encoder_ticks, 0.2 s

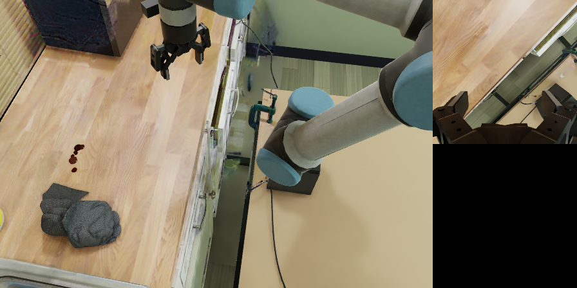R joints -201 -118 118 -91 -91 25, 324 14 305, 2 -2 -100, -72 -70 0, 85. Camera 136 656 959, 9 -55 -83, -99 -16 0
-241,706,3387,1014,1014,2328,85

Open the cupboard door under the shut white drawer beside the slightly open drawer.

-147,700,3438,976,1013,2548,85
